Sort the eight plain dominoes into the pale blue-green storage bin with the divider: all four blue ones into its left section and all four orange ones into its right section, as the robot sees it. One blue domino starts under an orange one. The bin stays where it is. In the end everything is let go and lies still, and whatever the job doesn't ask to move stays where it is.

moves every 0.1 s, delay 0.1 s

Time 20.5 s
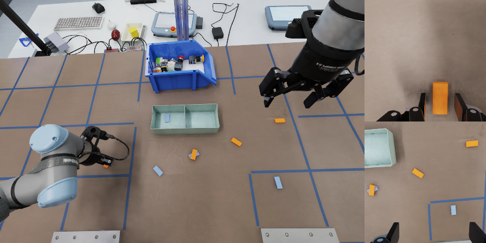C565 R559593300501599489600499492090 L411674283500600500596500472039

hold
L502495500500499500471
L504489501500499500481
L517477506500498500481
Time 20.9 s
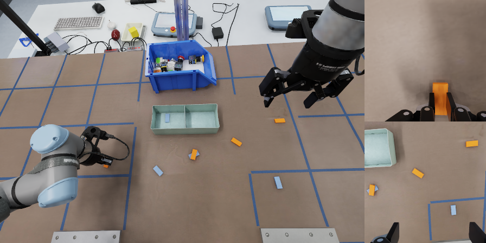C565 R559593300501599489600499492090 L411674283500600500596500473018

L529466512500497500481
L544458518500496500490
L557453522500495500490
L566451525500495500490
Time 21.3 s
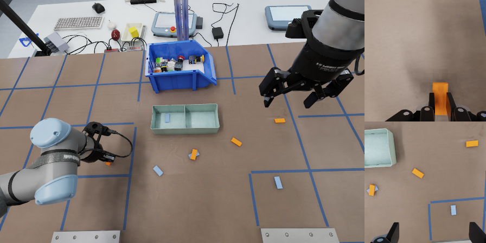C565 R559593300501599489600499492090 L419666286500600500597500476018

L571450527500495500490
L556461521500496500490
L557460521500496500490
L559459522500496500490
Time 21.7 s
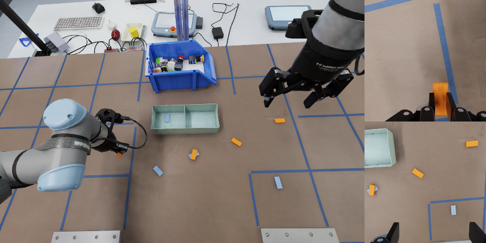C565 R559593300501599489600499492090 L434656292500600499598500480018

L565456524500496500490
L570453526500495500490
L574451527500495500490
L557462520500496500490
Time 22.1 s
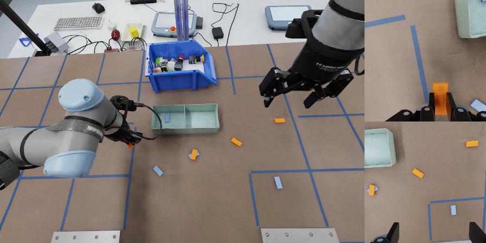C565 R559593300501599489600499492090 L447647297500600499599500483018

L558462520500496500490
L560461521500496500490
L565457524500496500490
L571453526500495500490
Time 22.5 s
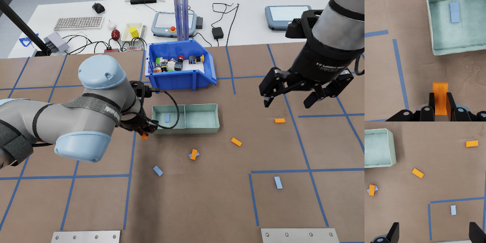C565 R559593300501599489600499492090 L462637303500600499599500487018

L574451527500495500490
L557462520500496500490
L558462520500496500490
L559461521500496500490
